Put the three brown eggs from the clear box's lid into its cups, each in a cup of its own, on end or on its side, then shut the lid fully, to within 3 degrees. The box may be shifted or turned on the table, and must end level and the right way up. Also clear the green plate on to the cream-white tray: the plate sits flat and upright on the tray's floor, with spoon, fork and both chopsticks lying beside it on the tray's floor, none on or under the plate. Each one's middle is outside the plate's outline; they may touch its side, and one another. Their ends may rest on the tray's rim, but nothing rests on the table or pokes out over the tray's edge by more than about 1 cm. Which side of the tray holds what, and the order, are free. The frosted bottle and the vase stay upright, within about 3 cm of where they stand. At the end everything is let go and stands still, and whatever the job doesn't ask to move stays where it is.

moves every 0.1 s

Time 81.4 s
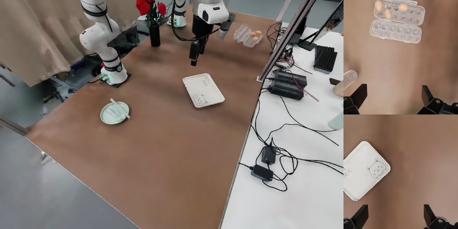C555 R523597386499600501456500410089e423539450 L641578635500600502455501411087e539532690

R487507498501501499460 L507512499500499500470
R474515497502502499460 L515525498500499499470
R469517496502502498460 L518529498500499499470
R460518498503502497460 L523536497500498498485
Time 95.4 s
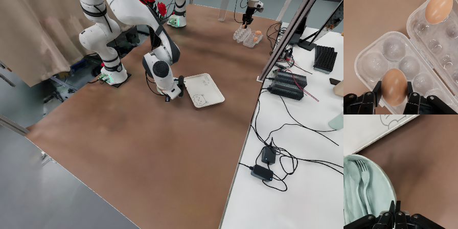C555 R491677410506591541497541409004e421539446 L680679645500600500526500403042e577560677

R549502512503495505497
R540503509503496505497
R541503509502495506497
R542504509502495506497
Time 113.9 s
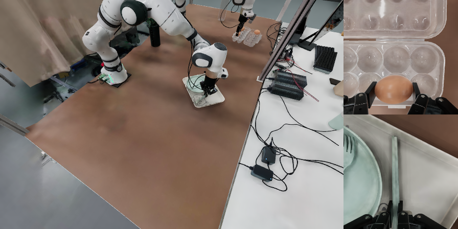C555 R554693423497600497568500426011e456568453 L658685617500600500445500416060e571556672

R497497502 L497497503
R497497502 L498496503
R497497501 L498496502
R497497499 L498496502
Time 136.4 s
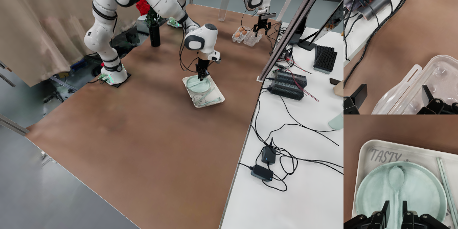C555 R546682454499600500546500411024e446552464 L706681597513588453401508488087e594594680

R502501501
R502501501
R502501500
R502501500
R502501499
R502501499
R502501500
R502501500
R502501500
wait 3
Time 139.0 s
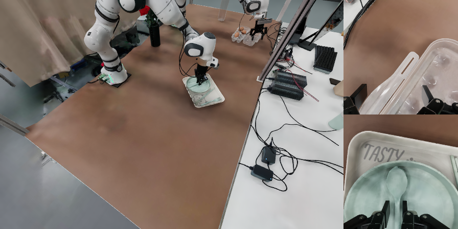C555 R545693454498600501546502411024e451557463 L702692600508590457400506494087e595598680

L500502498
R501500500500500499500 L496505503502502501500
R503499499499501498500 L491507508505504501500
R503499499499501498476 L480507518510510503500
R503499499499501498476 L471505528514514504500
R503499499499501498477 L475503525513512504500
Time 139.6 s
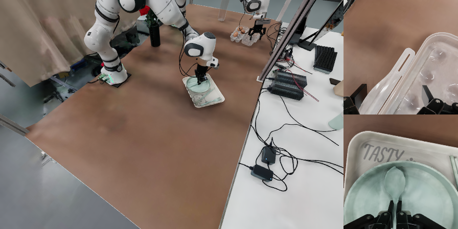C555 R546693454498600500546501411008e451557463 L698693603502593462400503503087e595597680

R503499500499501498493 L470501529514513505500
R501500500500501498493 L465501533516515506500
R500500500500501499493 L470504528514512505500
L467503531515514506500
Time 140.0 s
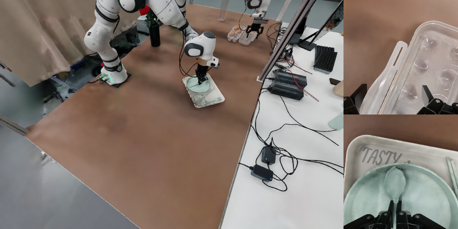C555 R547693454499600500546500411007e451557463 L691692610492596473401496515087e594592680

R497501500 L464503534516516507500
R497501500 L470503529514513506500
R497486500 L470502530514513507500
R497471500 L469501531514514507500
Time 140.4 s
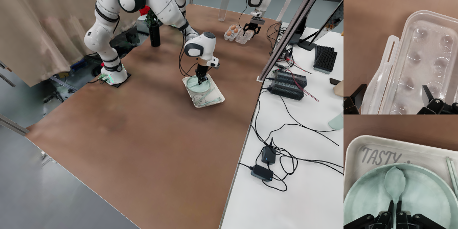C555 R547692454500600500546500411007e451557463 L682692617482597486405486526087e593589679

R497465500 L472502529513513507500
R500458490 L473501530513513507500
R502456481500499501493 L473500531514514508500
R504459475 L474500530514513507500
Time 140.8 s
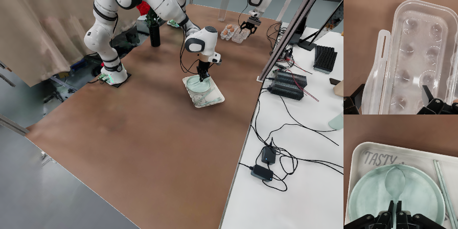C555 R549683451501600499544499410007e448554463 L674691624471596499410474535088e592588678

R509471465 L476499528513513508500
R513482460501496502493 L477499527512512508500
R517491456501495502493 L478499528512513509500
R515497466501495502493 L485501522510510506500
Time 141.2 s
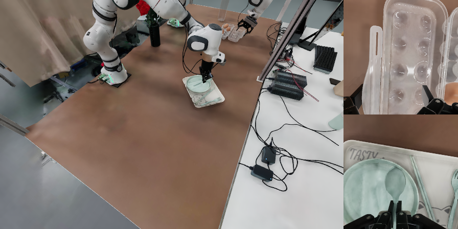C555 R551677440501600499544498410007e447554459 L666689630462592512418461541088e592588677

R519502466501495502493 L486502522510510506500
R521504465501495502493 L485503523510510507500
R524503460502495502493 L482503525511511509500
R521501467502496501493 L488505520509509507500
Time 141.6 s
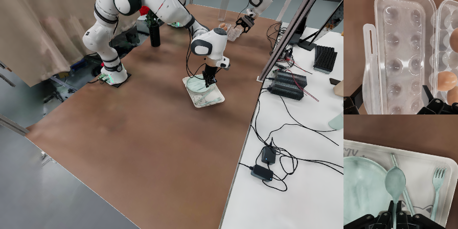C555 R555678431501600498545498411007e450558456 L660687635456587521424452544088e591588675

R522502465502496501493 L496509513506507503500
R522503464502495501493 L503511508504505500500
R522503467502495501493 L505512507503504500500
R518511477502495501493 L505511507503503499500
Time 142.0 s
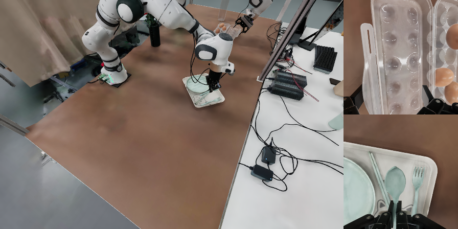C555 R560679419501600498546498411007e454565451 L658686637454585525428448545088e591589674

R513519488502496501493 L505511507503503499500
R508517498502496501493 L504510504502502499500
R506517503502496501493 L503507501
R506514504502496500493 L502503499
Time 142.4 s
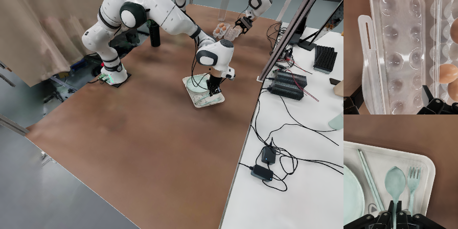C555 R560685417499600499545499411007e456569450 L659689639455585528428447545088e592591674

R507512505501496500493 L502500498
R507509505501496500493 L501498498
R507508504501496500493 L500498499
R507507503501496499493
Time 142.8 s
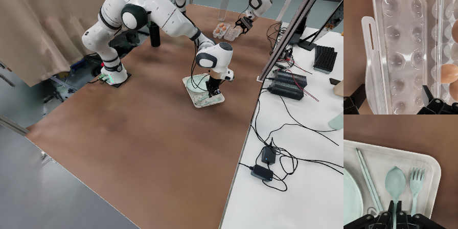C555 R560689417499600499546500411007e457571449 L659689638456585528428447546088e592592674

R508507502501496499493
R507507502501496499493
R507508502501496500493
R507506502501496500493
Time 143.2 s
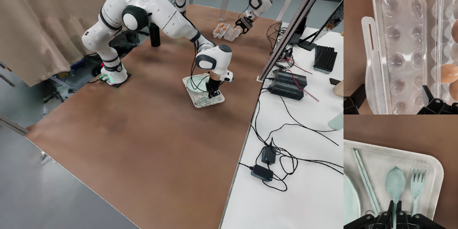C555 R560691418499600499546500411007e457572449 L659689638456585528428447546088e592592674

R507503502501496500493
R508500502501496499493
R508499501501496499493
R508498502501496499493
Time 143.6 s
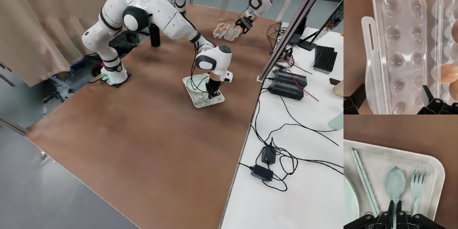C555 R561692417499600499547500412007e458573449 L659689639456585528428447546088e592592674

R506499502501497500493
R504500502
R501501502
hold
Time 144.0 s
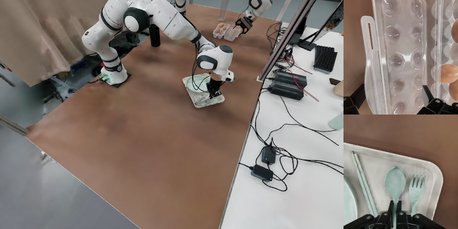C555 R562692418500600499549499413007e458574449 L659689639455585528428447546088e592592674

hold
R499499501
R499498501
hold
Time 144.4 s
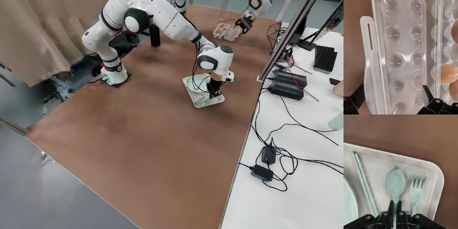C555 R562692418499600500549500413007e459575449 L659689639455585528429447546088e592592674

hold
hold
hold
R499503500 L494485503498498501500
R499506499 L488472505496497502500
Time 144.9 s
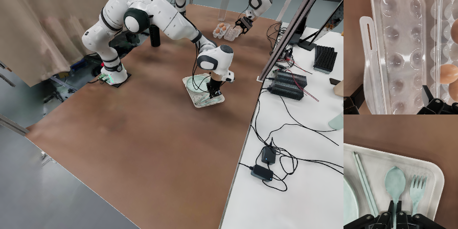C555 R562692418499600500549501413007e459575449 L659689639455585528429447546088e592590674

R499507499 L487471506496496502500
R499506499500500500514 L486461505498495501500
R500504499500500499508 L484457503500494500500
R501502499500500499508 L483460500501494500500
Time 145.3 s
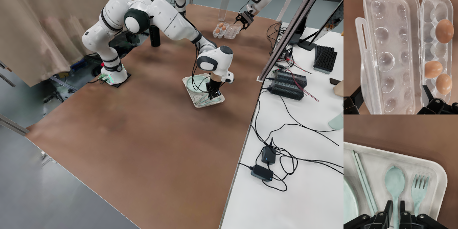C555 R562693418499600501549501413017e459575449 L657678641454585525427448545088e590581678

R501485499 L475455503501494500500
R501468498 L469450506502493501500
R496448502499500499540 L460448512501494501500
R489432506500500500540 L454447517501495501500
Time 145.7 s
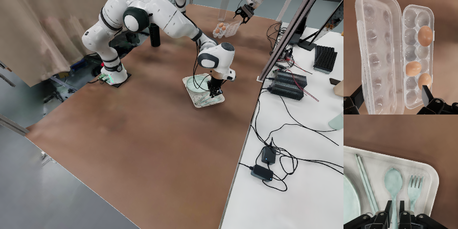C555 R563689418500600500549500413016e458574449 L652667642454585525425448542088e586571681

R478433512500500500540 L452458520499496499500
R469441519500500501540 L452468520497496497500
R461453524500500501540 L454478519496496495500
R457461528500500502533 L453487520496496494500
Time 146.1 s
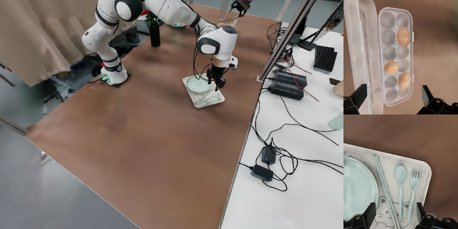C555 R561670420501600500549499413069e452562452 L641655648456586524424449541088e575554687

R455464528500501501519 L453492520495497493500
R455464528500501501506 L454495519495497493500
R463474521 L453499519494498493500
R472483515 L453502520494499492500
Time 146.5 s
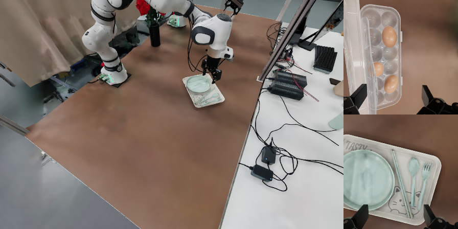C555 R552659426500600500551500414089e444551455 L628654655461590522420456541088e560540692

R479493509500503501500 L458504517494499493500
R485499506500503501500 L459511517493499493500
R488501505500503501500 L460516516493499492500
R490500505499503500500 L466516513493499492500
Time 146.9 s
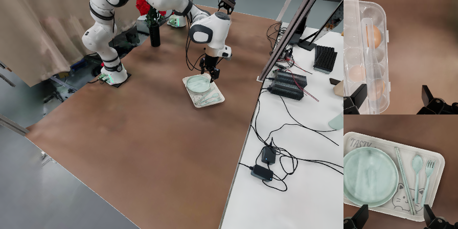C555 R550659427499600501551501414089e442549456 L615659661467592519418462542088e546533694

R491498504499503500500 L469520512493499492500
R494496503 L472522511493499492500
R497496501 L477520508493499492500
R499498500 L480524507494499493500
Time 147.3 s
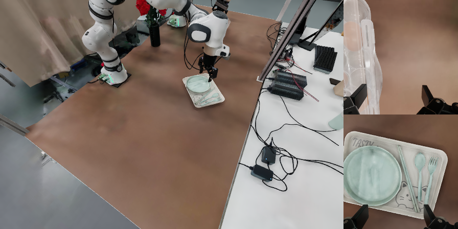C555 R548658429499600501549501413089e440547457 L606668665472595516416468544088e538531694

L484525505494499494500
R501502498 L488524503495499495500
R502502497 L495515500495498497500
R502501497 L501512498496498497500
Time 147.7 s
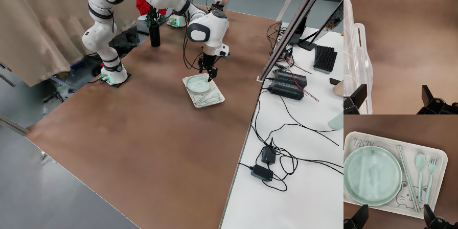C555 R547658429500600501548501413089e439547457 L599676668475596515415471544088e536530694

R502501497 L506511496496498498500
R502501497 L507512495496499498500
R502501498 L507513495497499499500
R502501499 L508514494497499499500
